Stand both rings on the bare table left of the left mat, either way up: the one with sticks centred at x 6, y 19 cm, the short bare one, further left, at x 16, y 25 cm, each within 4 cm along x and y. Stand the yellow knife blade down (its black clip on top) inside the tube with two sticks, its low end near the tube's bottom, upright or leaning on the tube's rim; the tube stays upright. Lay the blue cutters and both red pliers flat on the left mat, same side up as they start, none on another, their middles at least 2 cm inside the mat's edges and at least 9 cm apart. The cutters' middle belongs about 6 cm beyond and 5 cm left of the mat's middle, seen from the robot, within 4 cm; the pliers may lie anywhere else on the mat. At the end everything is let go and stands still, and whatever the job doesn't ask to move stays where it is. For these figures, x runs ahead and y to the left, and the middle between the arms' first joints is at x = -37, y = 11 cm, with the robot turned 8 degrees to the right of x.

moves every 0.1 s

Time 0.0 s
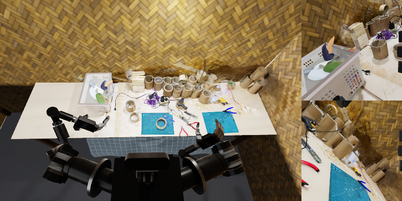C559 R618792367499538593400502498114e615790279 L389788383499533594600497502114e358775317

L508502502497498499500
R497502499 L515503505495496497500
R497502499 L533506509489492495500e507501503
R498501499 L547510511484488493500e515502507
L558511514481486492493
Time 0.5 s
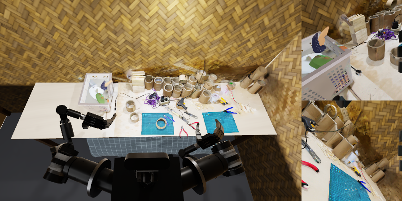C559 R618792367499538593400502498114e615790280 L405793386489553584598492517110e365776319

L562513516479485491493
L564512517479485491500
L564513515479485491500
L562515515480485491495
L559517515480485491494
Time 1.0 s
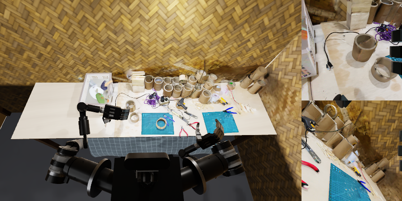C559 R618792367499538593400502498114e615790280 L437801394481583553588490547101e388778326

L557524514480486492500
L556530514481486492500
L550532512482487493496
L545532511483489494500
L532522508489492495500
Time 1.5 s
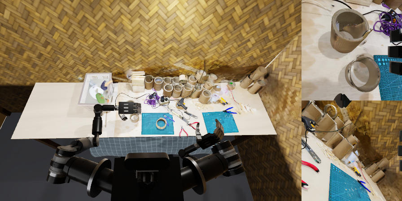C559 R618792367499538593400502498114e615790280 L463817400484597520574499567096e405776328

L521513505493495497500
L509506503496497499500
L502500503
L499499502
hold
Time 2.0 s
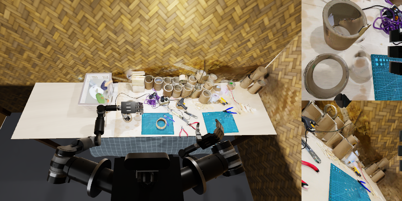C559 R618792367499538593400502498114e615790280 L467819401485598515572500569096e408775329

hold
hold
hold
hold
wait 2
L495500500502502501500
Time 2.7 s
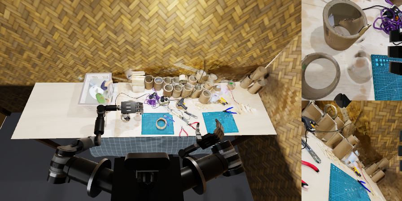C559 R618792367499538593400502498114e615790280 L467819401485598515572500569096e407774330

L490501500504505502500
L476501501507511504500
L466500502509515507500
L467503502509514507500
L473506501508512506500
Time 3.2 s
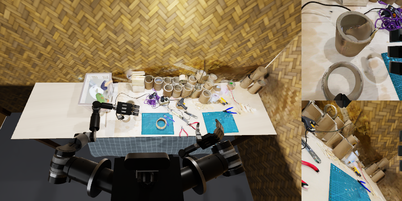C559 R618792367499538593400502498114e615790280 L454820402481593532585499553096e400771336

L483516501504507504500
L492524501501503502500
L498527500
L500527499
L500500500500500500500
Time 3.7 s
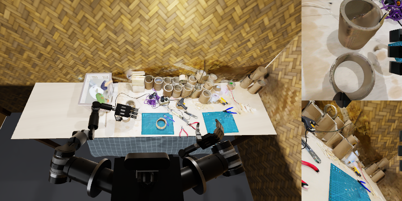C559 R618792367499538593400502498114e615790280 L451826401481593532587501549095e397769339

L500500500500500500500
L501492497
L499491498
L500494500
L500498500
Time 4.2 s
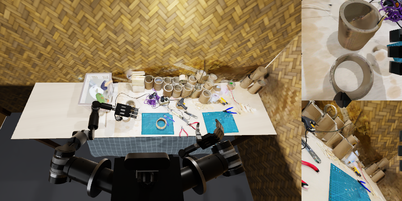C559 R618792367499538593400502498114e615790280 L451824400481593531587502549095e397769338

hold
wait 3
L500495498
L501490497
L506483494500499499500
L512478490499497499500
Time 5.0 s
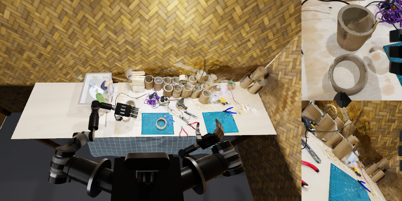C559 R618792367499538593400502498114e615790280 L453819398481593530587502550095e399771335

L527483488498493497500
L541490488498489495500
L553498488496486494500
L560504489495484493500
L564506488495482493500
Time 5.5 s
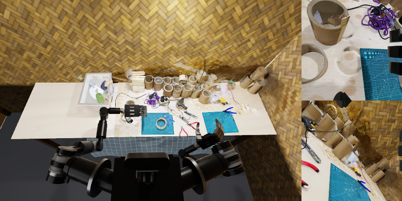C559 R618792367499538593400502498114e615790280 L478816393484597520572497569095e414778319

L565506487494482493500
L564506487494482493506
L563506487495483493506
L563505487495483493500
L563505487494483493500
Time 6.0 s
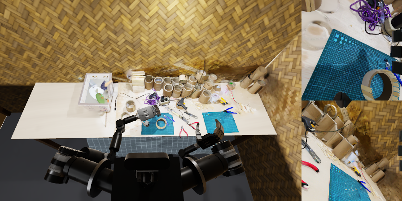C559 R618792367499538593400502498114e615790280 L510819389492599508545497589101e437776299

L558504488494484493500e529484474
L552503489494485493500e522485481
L535503492496490495500
L523501494497494496500
L511500498499497498500
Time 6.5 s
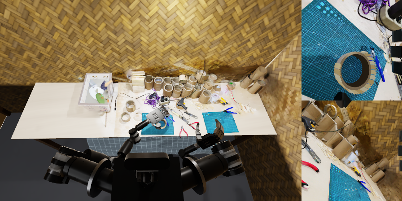C559 R618792367499538593400502498114e615790280 L531820384500600501528499596101e449769292

L504499499e497503500
Le494505501
hold
hold
hold
L500504499
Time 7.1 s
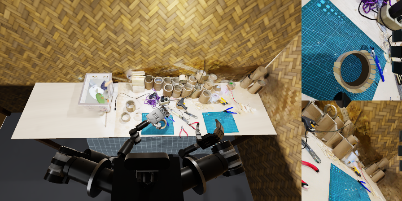C559 R618792367499538593400502498114e615790280 L531820384500600501527499596101e448769292

L499509499
L500518499
L500526500499500501500e490506513
L500528500e489506516
L499529501
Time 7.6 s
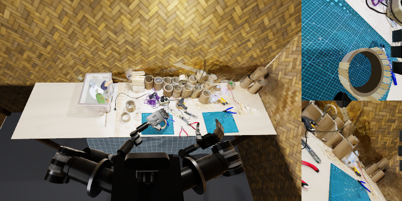C559 R618792367499538593400502498114e615790280 L531832384499600501528500596101e445770297

L500520501499500499490
L501511503499499499490
L501505504500500500485
L501501504500500500483e494502509
L501498504500500500496e493504505
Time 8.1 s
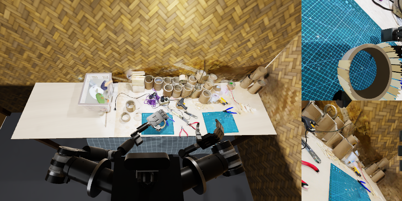C559 R618792367499538593400502498114e615790280 L531836386500600500527500596072e445770302

L500497503500500500494
L500492502
L500487500
L500488500
L499492500
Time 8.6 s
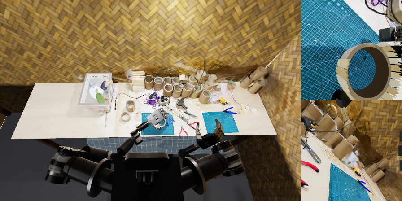C559 R618792367499538593400502498114e615790280 L531831387500600500527500596069e443771300

L499495500e492506499
Le493505501
hold
hold
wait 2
L494501499
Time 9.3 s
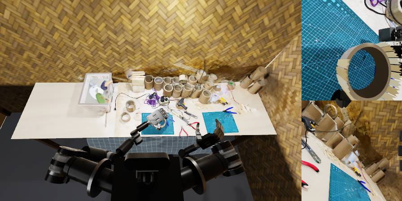C559 R618792367499538593400502498114e615790280 L531830386500600500527500596069e440773300

L487501498499501500500
L472502496500504500500
L459503494501505500500
L447505492501506501500
L442504491501507501500e438524497
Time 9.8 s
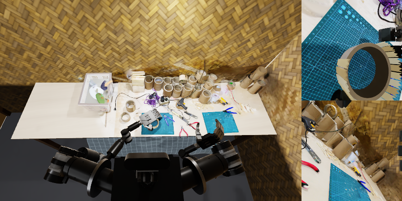C559 R618792367499538593400502498114e615790280 L512831383501600500534500594069e422783297

L440505492501506501500
L442504492500506501500
L443504491500507501500
L443504492501507501500
L444504492500506500500
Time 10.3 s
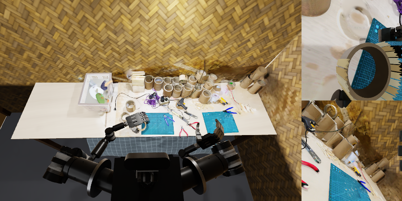C559 R618792367499538593400502498114e615790280 L483833378500600500546500589069e395788296

L445503492500506500500
L457506493500505500500
L468508495500503500500e485499498
L482509497e496500498
L492509498
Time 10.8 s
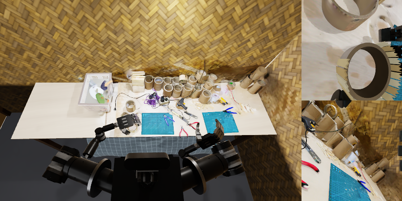C559 R618792367499538593400502498114e615790280 L465836375500600500551500586069e383788295

L496505499500501500517
L496502499500501500517
L495501499500500500519
L495500499500500500514
L497500499500500500510
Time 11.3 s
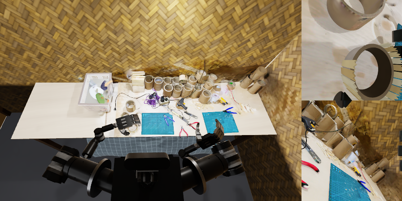C559 R618792367499538593400502498114e615790280 L463837374500600500552500586101e382788295

L498500500500500500505
hold
hold
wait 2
R495506500495500500500 L500493500
R490511500491501500500 L500485500
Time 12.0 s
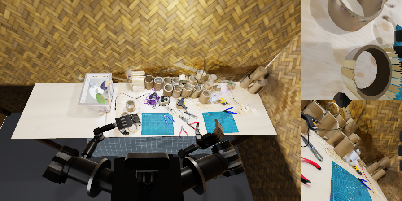C559 R617794367500542591400502499114e614790279 L463835374500600500552500586104e380788295

R478522500481501501491 L498471500
R468532500472501502491 L495461501500499500500
R461537500467501502496 L482457503500496501490
R459539500465501502492 L471455504501494501490
R458540501466501503496 L464463504501493501492
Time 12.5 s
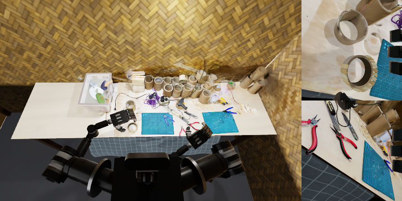C559 R599813366502584553400501501095e604789274 L454814375500600499546500589088e368785292

R458541501465502503493 L462472504500492501490
R459542501467502502495 L471482503500494500500e483495488
R461541502469501503493 L482488502501496500495e493498491
R473530502478501502500 L492495500
R482518502487501502500 L498499500
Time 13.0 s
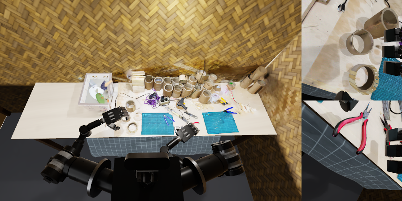C559 R582832366500600504400500504085e585787279 L444807376500600500539500592080e361783288

R492508500494500500500
R497501501
hold
hold
R501502500
R501504500
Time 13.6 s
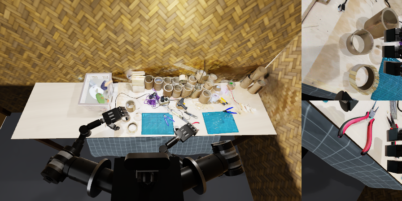C559 R580834366500600500400500504085e583786280 L444807376500600500539500592080e361783288

R501510501500498500500
R501514502
R502515501500498500500
R501515500
R500510500
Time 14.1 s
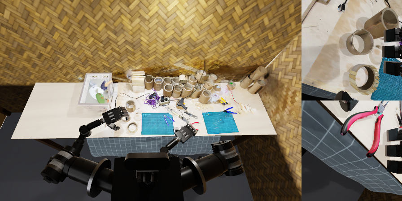C559 R581840367500600501400500501085e584787280 L444807376500600500539500592080e361783288

R500505500
R500503500499500500481
R500503500499500500481
R500503500500500500487
R500503500500500500482
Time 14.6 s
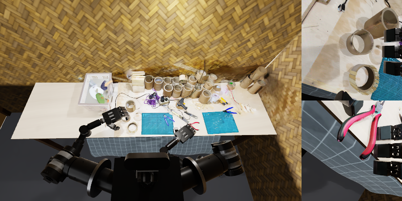C559 R580842367500600501400500501046e583787281 L444807376500600500539500592080e361783288

R500502499500500500488
R500501500500500500484
R501501500500500500505
hold
R500497500
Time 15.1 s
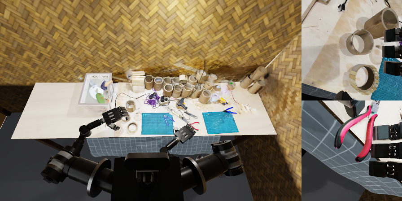C559 R581842367500600501400500501032e583787281 L444807376500600500539500592080e361783288

R500494500
R500487500
R500481500
R500483501
R500487500
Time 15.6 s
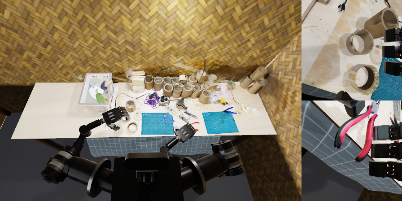C559 R580835367500600500400500501032e584787279 L444807376500600500539500592080e361783288

R500493500
R501498500
hold
hold
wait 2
R492500502500497500500
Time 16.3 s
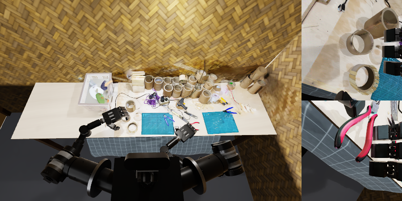C559 R580834367500600501400500500032e585787279 L444807376500600500539500592080e361783288

R485500503500493500500
R469499506500485500500
R457499507500479500500
R449499509500475500500
R445500510500473500500
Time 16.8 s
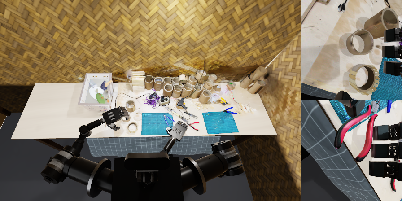C559 R560834370500600500406500467032e588788277 L444807376500600500539500592080e361783288

R442499510500471500500
R440499510500471500500
R440500511500471500500
R441502511500471500500
R443504511500472500500
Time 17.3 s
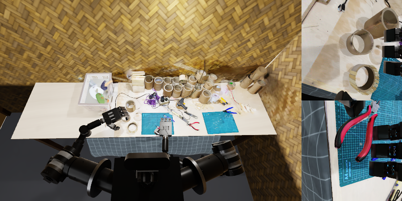C559 R528834375500600500436500423032e595790281 L444807376500600500539500592080e361783288

R444505511500472500500
R451508509500476500500
R459510508500480500500
R474511506500487500500
R487511504500493499500
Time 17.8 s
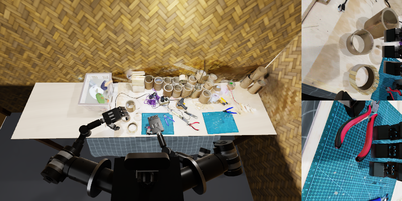C559 R507839378499600499466499406032e597790293 L444807376500600500539500592080e361783288

R495507502500497499511
R498502501500499500511
R500499500501500500521
R500497500501500500519
R500496500500500500522
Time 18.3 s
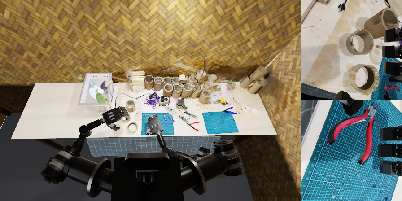C559 R507839379500600500468500405067e597790295 L444807376500600500539500592080e361783288

R500496500500500500515
R499497500500500500511
R500498500500500500505
hold
hold
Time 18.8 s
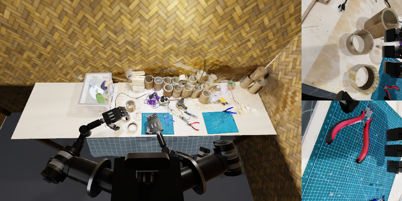C559 R506838379500600501468501405083e598790294 L444807376500600500539500592080e361783288

hold
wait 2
R503495501500501500500
R507490503500503500500
R519484507500508500500
R530480511500513500500
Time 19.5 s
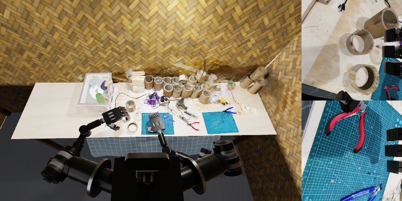C559 R513833382501600501460501408083e598790292 L444807376500600500539500592080e361783288

R542485517500518500500
R551492520501522500500
R554499521501523499500
R554503521501523499500
R549505519501521499500
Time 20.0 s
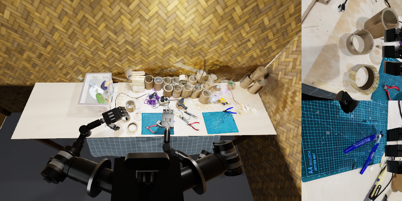C559 R540831392503600502428503431083e595790290 L444807376500600500539500592080e361783288

R544506518501519499500
R530506512501513500496
R519504508501508500500
R509502504500503499500
R503500502
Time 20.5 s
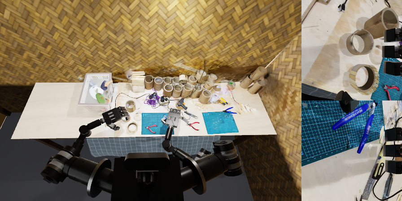C559 R552834397504600502417504445078e592789293 L444807376500600500539500592080e361783288

hold
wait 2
R499502500
R498504501
R498509501
R497512501
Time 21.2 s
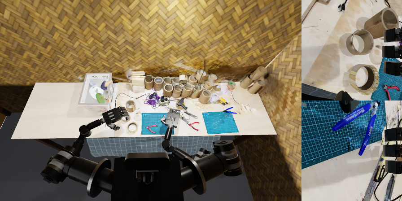C559 R551836398504600502417504444078e591789294 L444807376500600500539500592080e361783288

R498512501
R498511501
R500508500
R500504500
R500503500500500500483
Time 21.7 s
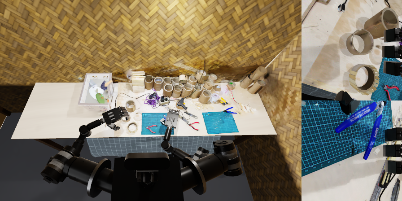C559 R550840398503600503417504444068e589788295 L444807376500600500539500592080e361783288

R500505500500500500483
R500505500500500500485
R500504500500500500481
R500503500500500500488
R501502500500500500483
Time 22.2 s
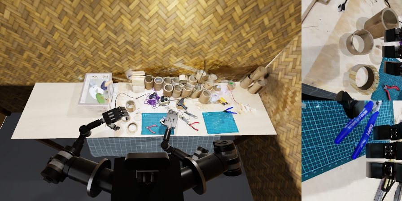C559 R549841398502600503417504444026e588788295 L444807376500600500539500592080e361783288

hold
hold
R500497500
R500494500
R500488500
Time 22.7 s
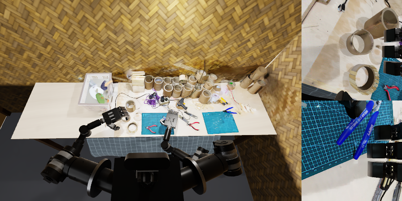C559 R549840398503600503417504444026e588788295 L444807376500600500539500592080e361783288

R500482500
R500483500
R500487499
R500493499
hold
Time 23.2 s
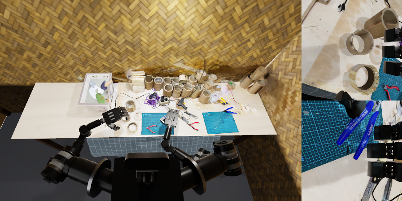C559 R549833398503600503417504444026e590789294 L444807376500600500539500592080e361783288

hold
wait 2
R493500502500497500500
R487501503500493500500
R472501507499484501500
R459501510499477501500
